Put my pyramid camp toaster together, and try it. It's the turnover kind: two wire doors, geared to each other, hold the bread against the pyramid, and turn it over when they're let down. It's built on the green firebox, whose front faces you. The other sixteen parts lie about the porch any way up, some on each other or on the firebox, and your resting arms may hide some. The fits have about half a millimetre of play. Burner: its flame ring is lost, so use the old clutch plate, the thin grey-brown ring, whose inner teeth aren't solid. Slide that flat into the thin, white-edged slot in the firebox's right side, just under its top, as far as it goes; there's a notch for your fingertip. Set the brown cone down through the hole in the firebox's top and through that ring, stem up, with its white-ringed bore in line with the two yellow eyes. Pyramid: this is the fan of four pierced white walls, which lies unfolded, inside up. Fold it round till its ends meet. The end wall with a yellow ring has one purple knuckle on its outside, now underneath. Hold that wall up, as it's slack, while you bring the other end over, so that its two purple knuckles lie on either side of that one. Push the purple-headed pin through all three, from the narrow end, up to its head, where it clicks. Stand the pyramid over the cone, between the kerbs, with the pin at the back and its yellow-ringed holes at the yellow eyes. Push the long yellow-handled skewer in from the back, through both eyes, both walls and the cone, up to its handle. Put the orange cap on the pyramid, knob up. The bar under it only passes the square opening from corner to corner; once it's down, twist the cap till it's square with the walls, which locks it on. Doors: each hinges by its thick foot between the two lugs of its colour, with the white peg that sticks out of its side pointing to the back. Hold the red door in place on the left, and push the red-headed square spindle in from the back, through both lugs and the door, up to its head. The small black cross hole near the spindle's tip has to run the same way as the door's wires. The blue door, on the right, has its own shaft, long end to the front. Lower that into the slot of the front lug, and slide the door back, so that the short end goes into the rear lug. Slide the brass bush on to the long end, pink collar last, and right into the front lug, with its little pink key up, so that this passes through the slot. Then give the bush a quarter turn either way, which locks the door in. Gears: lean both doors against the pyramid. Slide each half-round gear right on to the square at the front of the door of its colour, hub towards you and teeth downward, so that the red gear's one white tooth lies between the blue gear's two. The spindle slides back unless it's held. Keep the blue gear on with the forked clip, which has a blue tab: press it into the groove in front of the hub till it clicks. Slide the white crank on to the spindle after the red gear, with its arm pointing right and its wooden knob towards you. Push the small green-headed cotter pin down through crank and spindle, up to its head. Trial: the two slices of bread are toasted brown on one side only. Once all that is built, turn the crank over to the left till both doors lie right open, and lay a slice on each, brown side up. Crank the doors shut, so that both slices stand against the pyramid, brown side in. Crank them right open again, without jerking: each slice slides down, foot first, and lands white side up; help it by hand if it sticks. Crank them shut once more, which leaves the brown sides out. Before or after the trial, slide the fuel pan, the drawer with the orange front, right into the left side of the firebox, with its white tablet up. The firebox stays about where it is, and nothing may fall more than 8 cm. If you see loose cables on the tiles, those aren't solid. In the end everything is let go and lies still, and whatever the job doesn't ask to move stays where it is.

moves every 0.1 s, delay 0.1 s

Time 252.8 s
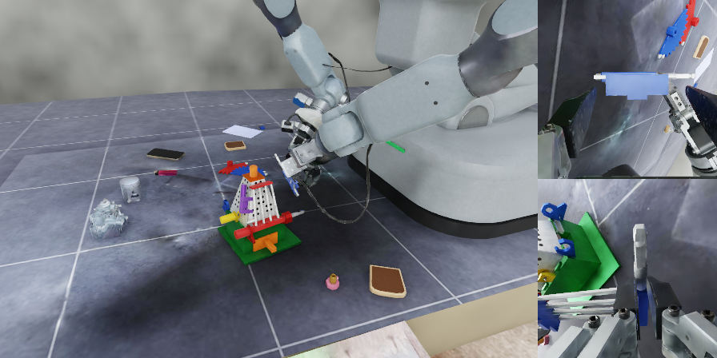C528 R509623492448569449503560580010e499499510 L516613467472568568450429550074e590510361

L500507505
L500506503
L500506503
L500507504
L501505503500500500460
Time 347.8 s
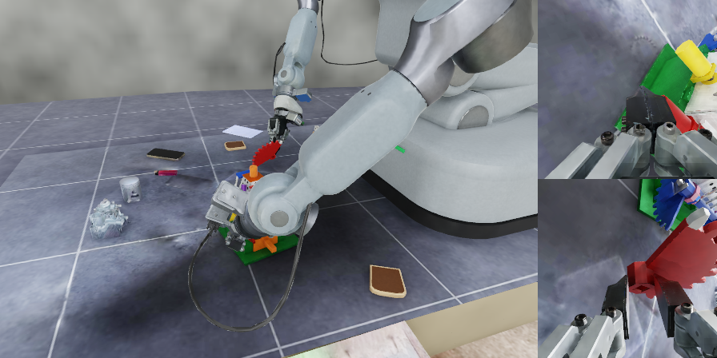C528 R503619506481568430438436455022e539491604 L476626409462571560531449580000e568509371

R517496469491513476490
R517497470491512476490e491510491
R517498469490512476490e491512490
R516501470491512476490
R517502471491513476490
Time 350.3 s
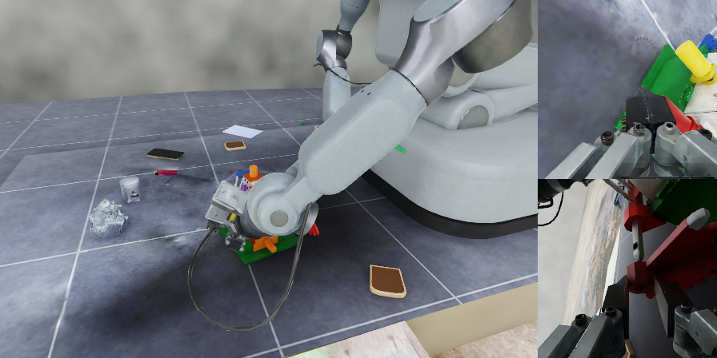C528 R527625438465531412475588541022e557538569 L476626409462571560531449580000e568509371

hold
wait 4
L502501502
R499499501 L505501504
L507501506
R499498500 L508501505
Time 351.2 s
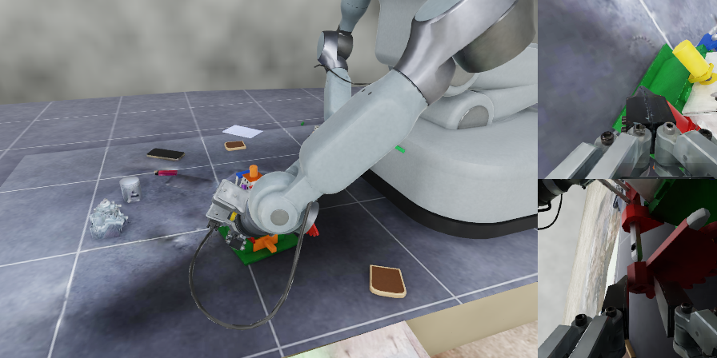C528 R526625438464531412475588541022e558539569 L477626410462571560531449580000e569509370

R500498499499500501490 L508502506500501500500
R500498500 L506501505
R497500499 L504501503
R495500497 L504502502
R493500495 L503502502
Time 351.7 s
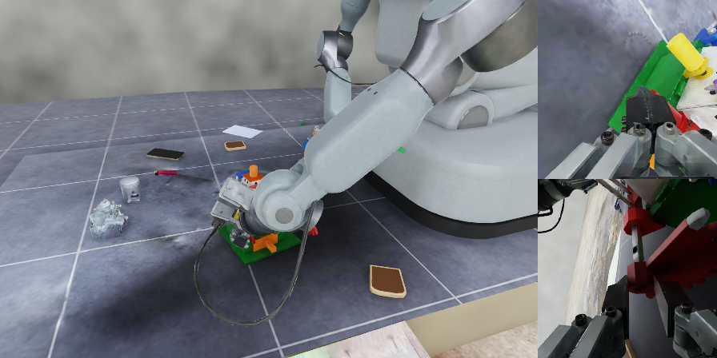C528 R525625438464530412475588540022e558539569 L478626411462571560532449580000e570508369

R495500496 L503501502
R495500496 L503502502
R494500496 L503502502
R492499495 L503502502
R491499495 L503501502
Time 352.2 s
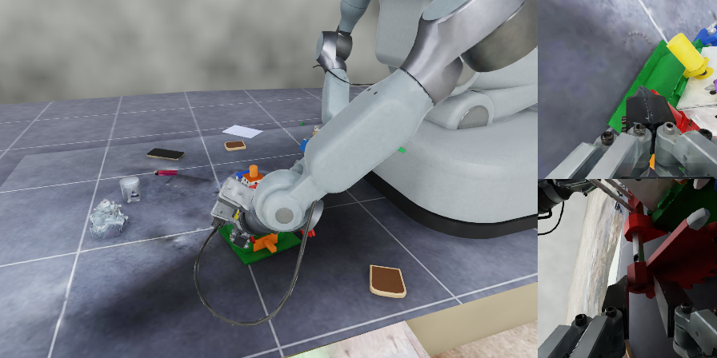C528 R524625436464530411475588540022e557539567 L478626411462571560532449580000e570508369

R492499496 L503501502
R492499497 L503501502
R491499496498500499490 L503501502
R490499495 L503501502
R490500495498500500490 L503501502
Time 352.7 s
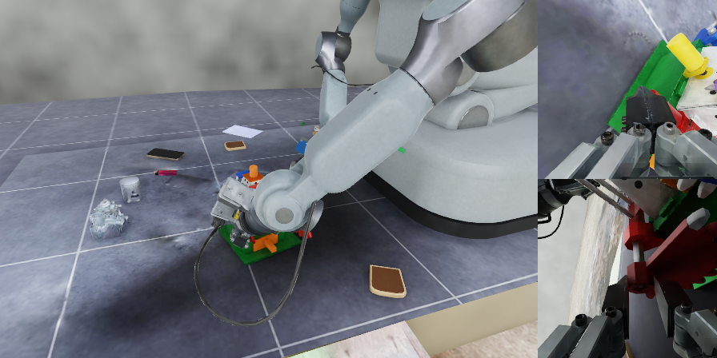C528 R521625434465529411476589538022e556539566 L478626411462571560532449580000e570508369

R490499495498500499490 L503501502
R490499496498500499490 L503502502
R491499496 L502502502
R490499496 L502501502
R489499495 L503502502
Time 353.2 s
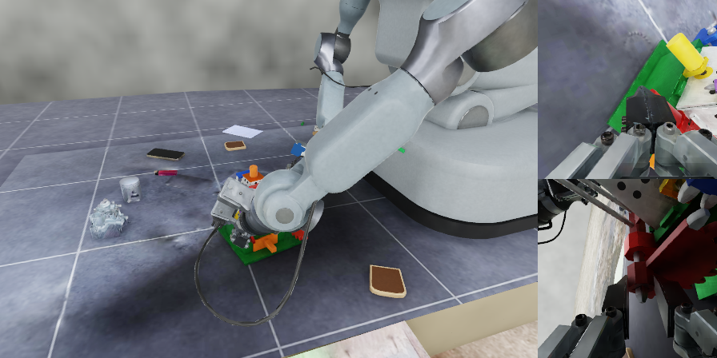C528 R518625433466527410477590536022e555540563 L478626411462571560532449580000e570508369

R488499495 L503502501
R492499497 L502501502
R495499498 L502501502
R496499499 L503502502
R496499499 L503502502
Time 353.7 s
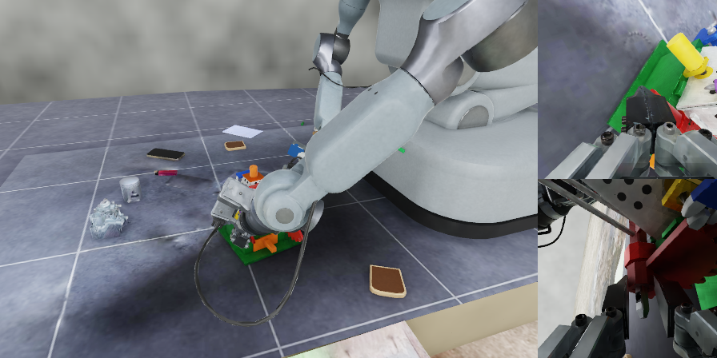C528 R516625431465527410477590536022e554540562 L478626411462571560532450580000e570508369

R497499499 L502501502
R497499499 L502501502
R497499499 L503502502
R497499499 L503502502
R497499500 L502501502
R498499500 L502501502
L503502502
L503502502
L502501502
L502501502
L503502502
L503502502
L502501502
R499499500500500500514 L502501502
R500499500500500500508 L503502502
R500499500500500500505 L503502502
R499501501 L502501502
L502501502
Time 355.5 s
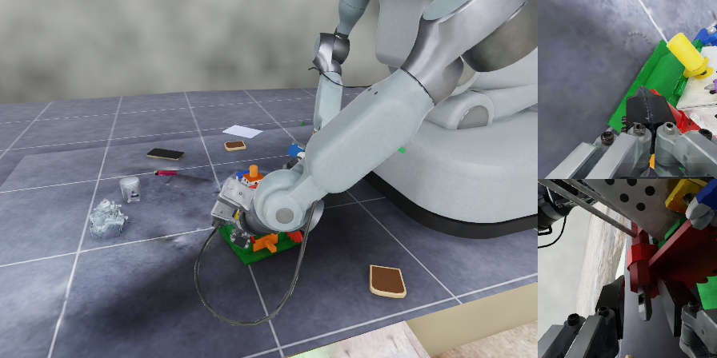C528 R516625431465527410477590536029e554540564 L478626411462571560532450580000e570508369

L503502502
L503502502
L502501502
L502501502
L503502502
L503502502
L502501502
R502498507 L502501502
R505496513 L503502502
R511493529501501498500 L503502502
R520490539502501495500 L502501502
R523491551505502491500 L502501501
R522488555506503489500 L503502501
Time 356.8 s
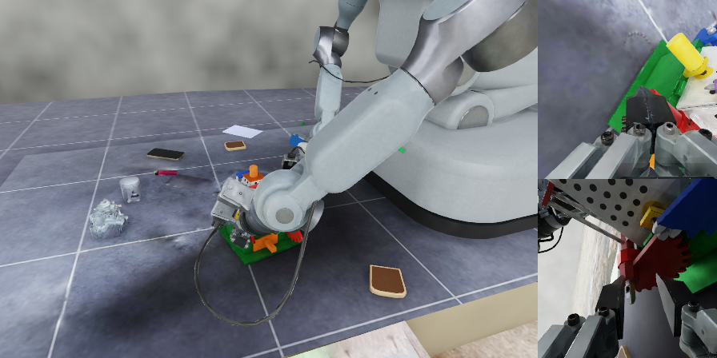C528 R517622449463533413483589541029e555532577 L478626411462571560532450580000e570508369

R522488557507504488532 L503502502
R522489556507504487532 L502501502
R522490555507505487522 L502501502
R521491556507505488506 L503502501
R523493557507505488500 L503502501
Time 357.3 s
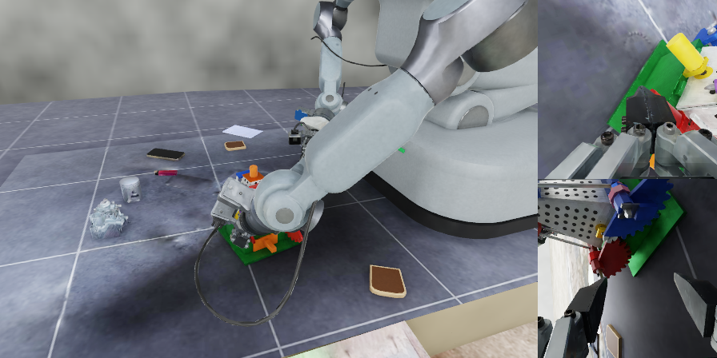C528 R522618480463553424506584555059e556512599 L478626411462571560532450580000e570508369

R521495558508506488500 L502501502
R521496557508506488500 L502501502
R521495558507506489500e491455518 L503502501
R521497559508507489500e490456515 L503502501
R522499559508507489500 L502501502
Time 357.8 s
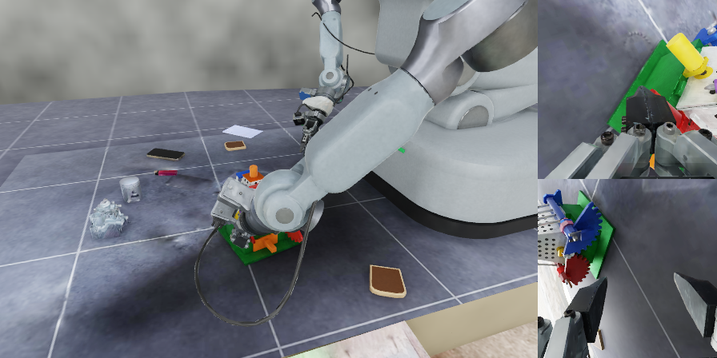C528 R527617513464570438529571564059e553490610 L478626411462571560532450580000e570508369

R522499558508507490500 L502501502
R523500560509508490500 L503502501
R522500559508508490500 L503502501
R521499559508508490500 L502501502
R522500562509509490500 L502501502
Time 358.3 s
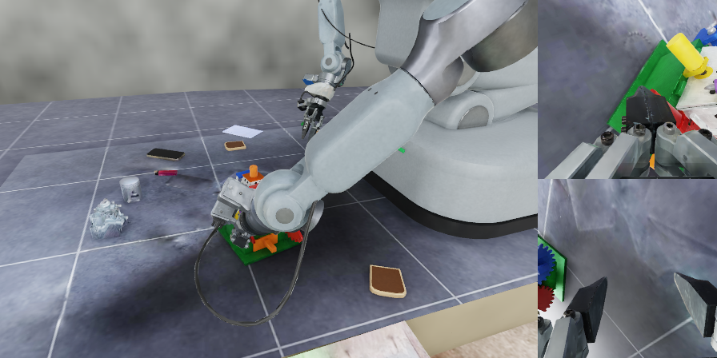C528 R532617544467584456549555567059e550472614 L478626411462571560532450580000e570508369

R522500561508509490500 L503502501
R523501560508509491500 L503502501
R520502562509509492500 L502501502
R521502563510509491500 L502501502
R520502564510509492500 L503502501
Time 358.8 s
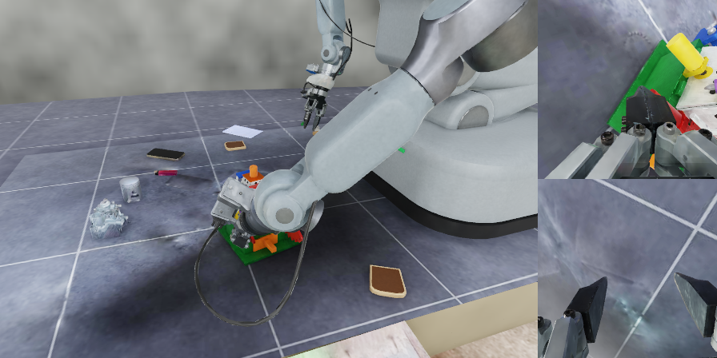C528 R538617576473593476568536564059e547460613 L478626411462571560532450580000e570508369

R521502564510510492500 L503502501
R521502565510510493500 L502501502
R520502565510510493500 L502501502
R521502565510510493500 L503502502
R520502565510510494500e521496506 L503502501
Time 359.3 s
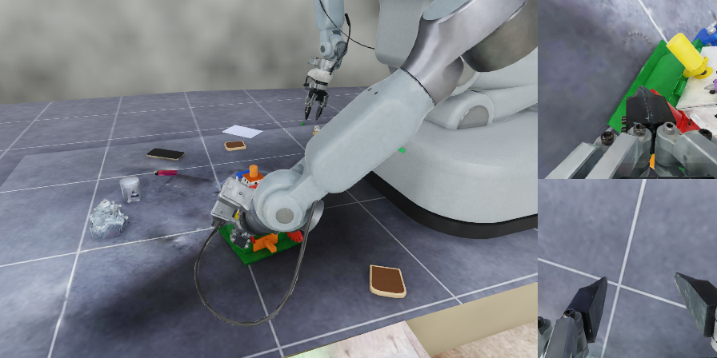C528 R544618607480598496581519555059e547455613 L478626411462571560532450580000e570508369

R519502569511512495500 L502501501
R521503577512514494500e543500511 L502501502
R524505586514516494500e548505511 L503502502
R527507580513516494500e546510510 L503502501
R528509571511515494500e541514509 L502501501
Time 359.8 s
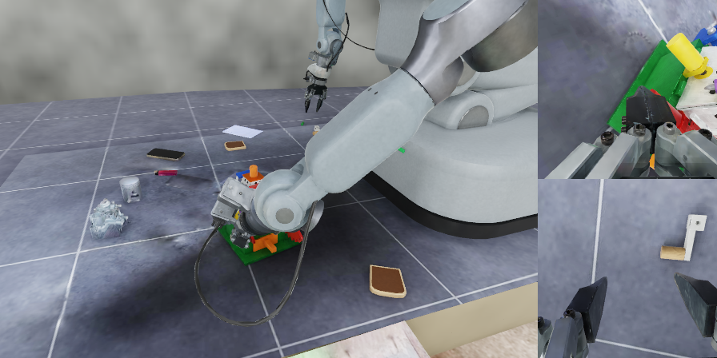C528 R546617630484598512588509547059e555453615 L478626411462571560532450580000e570508369

R523510549507511496500e533514506 L502501502
R513507527504506498500e523511504 L503502502
R507503508 L503502501
R505501501 L502501501
R507500499 L502501502
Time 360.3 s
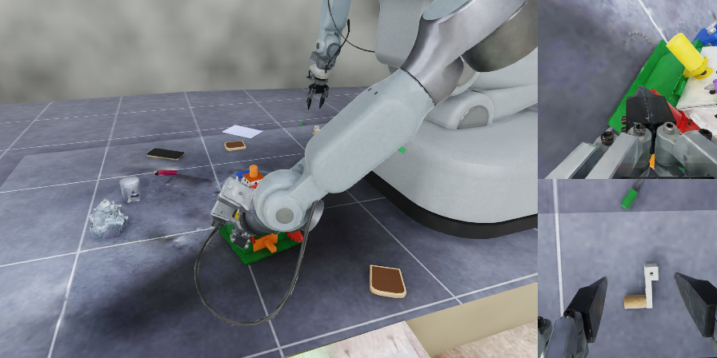C528 R550620647489597523593502536059e567457618 L478626411462571560532450580000e570508369

R508500499 L503502502
R507501499 L503502501
R508501498 L502501501
R508501498 L502501502
R507501498 L503502502
R507501498 L503502501
R507501498 L502501501
R507500498 L502501502
R505500498 L503502502
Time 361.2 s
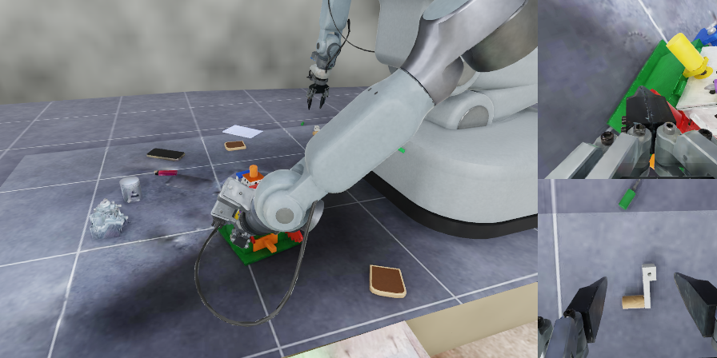C528 R552620648490597523593501536059e567457618 L478626411462571560532450580000e570508369

R503500499 L503502501
R503501499 L502501501
R503500499 L502501502
R502500499 L503502502
L503502501
R503500499 L502501501
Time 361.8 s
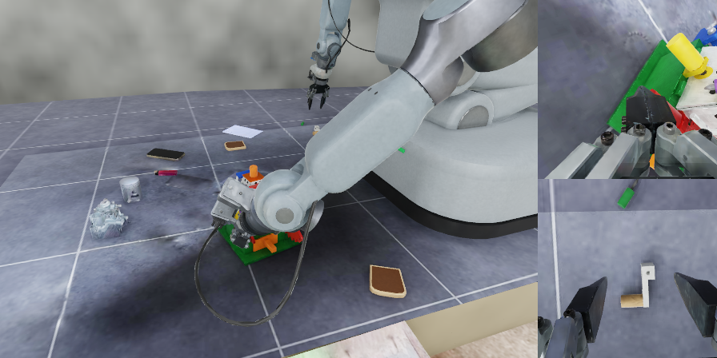C528 R552620648490597523593501536059e567457618 L478626411462571560532450580000e570508369

R503500499 L502501502
R503500499 L503502502
R503500499 L503502501
R503500499 L502501501
L502501502
L503502502
L503502501
L502501501
R504513494500500500467 L502501502
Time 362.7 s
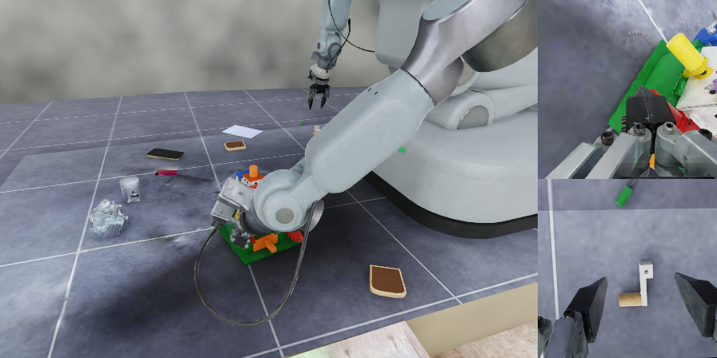C528 R552620647490597522593501536059e569459618 L478626411462571560532450580000e570508369

R507526488500500500467 L503502502
R509534485500499500476e531534501 L503502501
R509537484500500500493e554540500 L502501501
R507529487 L502501502
R498518492 L503502502
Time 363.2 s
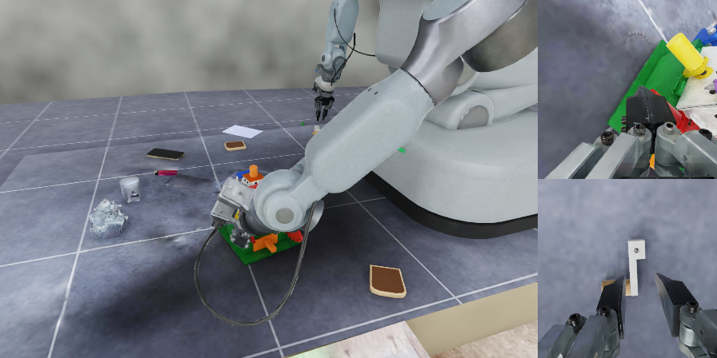C528 R558635639492597522593500536027e578470618 L478626411462571560532450580000e570508369

R498507499e516511497 L503502501
R501502501e513505498 L502501501
R499500503 L502501502
R498500502 L503502502
R499500502 L503502501
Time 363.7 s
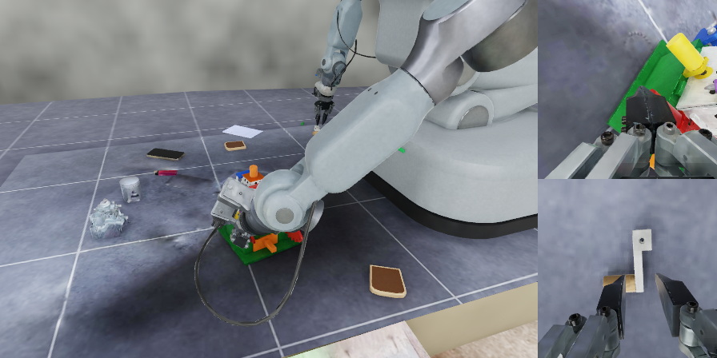C528 R558636639491597522593501536027e584475617 L478626411462571560532450580000e570508369

L502501501
L502501502
L503502502
L503502501
L502501501
L502501502
R500508501 L503502502
R499515502 L503502501
R500516501501500500500e523522492 L502501501
R499513502e527521491 L502501502
R498506500 L503502502
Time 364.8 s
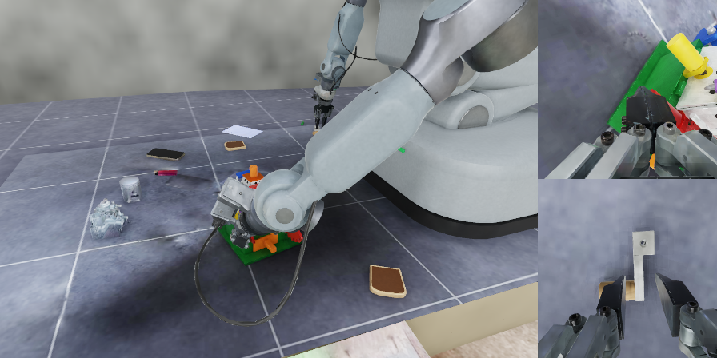C528 R559642639492597523593499536027e589481615 L478626411462571560532450580000e570508369

R495504503 L503502501
R497506503e516512493 L502501501
R500508502e521516491 L502501502
R500505502 L503502502
R496504503 L503502501
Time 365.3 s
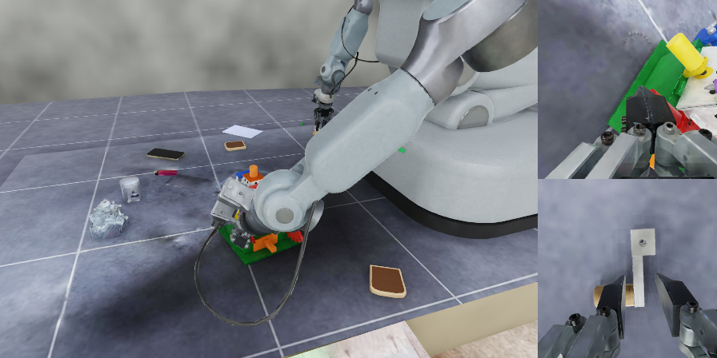C528 R558645640491597523593500536027e597487612 L478626411462571560532450580000e570508369

R497505502e511511493 L502501501
R500505501e515512491 L502501502
R500502501500501501473 L503502502
R497500502500500501473 L503502501
R498500500500500501483 L502501501
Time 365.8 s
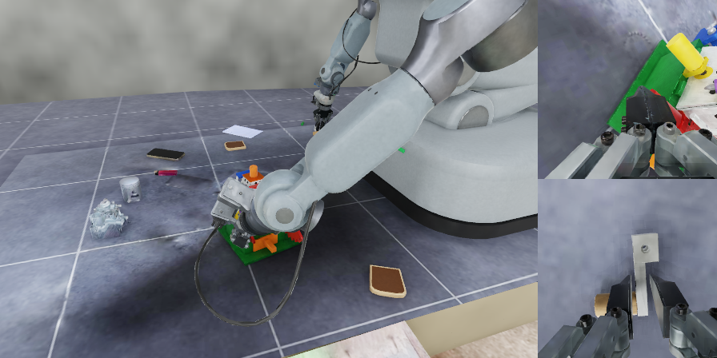C528 R557647641491597523593500536008e600490610 L478626411462571560532450580000e570508369

R499500499500500501493 L502501502
R499500499500500500493 L503502502
R499500499500500500493 L503502501
L502501501
L502501502
L503502502
L503502501
L502501501
L502501502
L503502502
L503502501
L502501501
R500493500 L502501502
R500485500 L503502502
R500479498499498500493 L503502501
R499478494498496499493 L502501501
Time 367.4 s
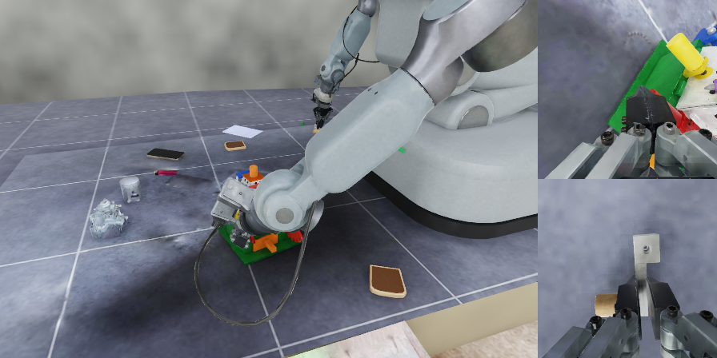C528 R557642641490597523593501537008e600486611 L478626411462571560532450580000e570508369

R496479479495488498493e499474507 L502501502
R493480466492480497493e493473508 L503502502
R493481459490478497493 L503502501
R493481459490477497493 L502501501
R493482455490476497493 L502501502
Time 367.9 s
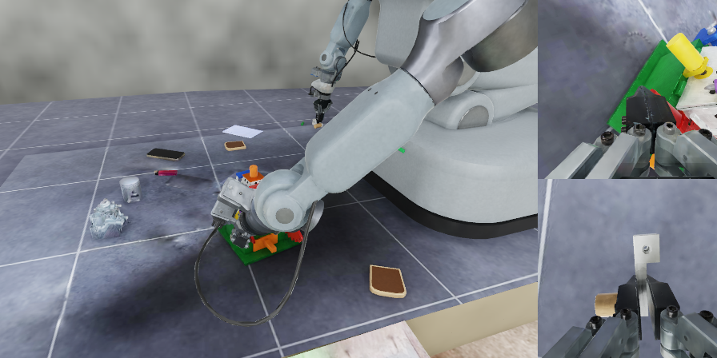C528 R554632625490599507577503564008e595473615 L478626411462571560532450580000e570508369

R493482452490476497493 L503502502
R492483447488475497493 L503502501
R492484443487474498493 L502501501
R492485442487474499493 L502501502
R493486440486473498493 L503502502
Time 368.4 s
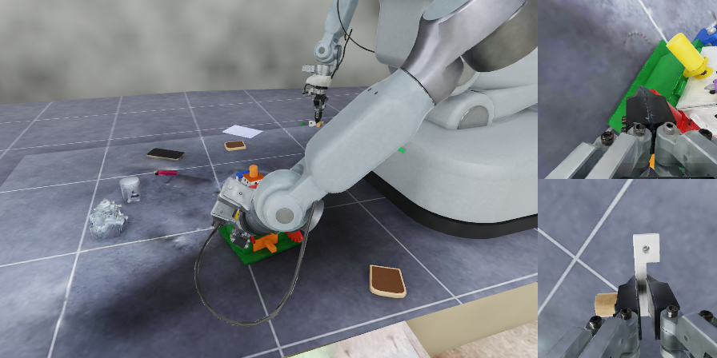C528 R550624598496599483541517590008e581464618 L478626411462571560532450580000e570508369

R492488442487473499493 L503502501
R490490445489472500493e466500500 L502501501
R493492446490472500493 L502501502
R492493446490472501493 L503502502
R493495449491472502493 L503502501
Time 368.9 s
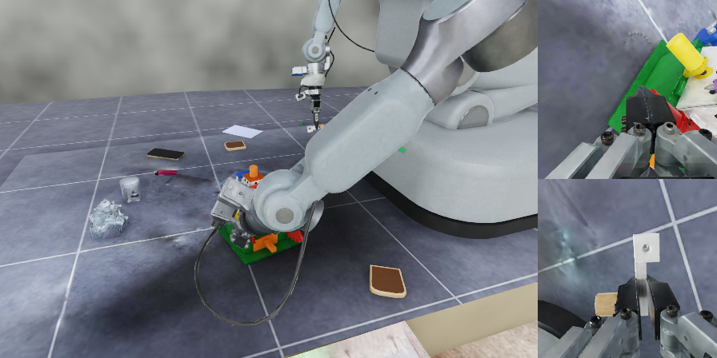C528 R546619570510593466493535593008e566465617 L478626411462571560532450580000e570508369

R494496451492471502493 L502501501
R493496452493471503493e529537503 L502501502
R488497445491474504493 L503502502
R485496442490473505493 L503502501
R486497443491473505493e521557489 L502501501
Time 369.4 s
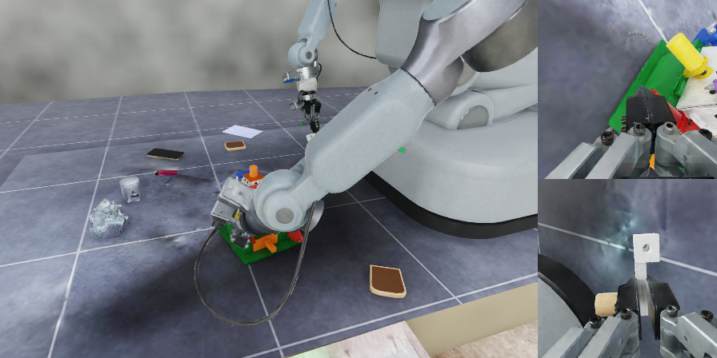C528 R543618546524590463445544571008e564478615 L478626411462571560532450580000e570508369

R489498440488475508493e523559484 L502501502
R492498462491487505493 L503502502
R498498486496497501493 L503502501
R500501502 L502501501
R501501502 L502501502
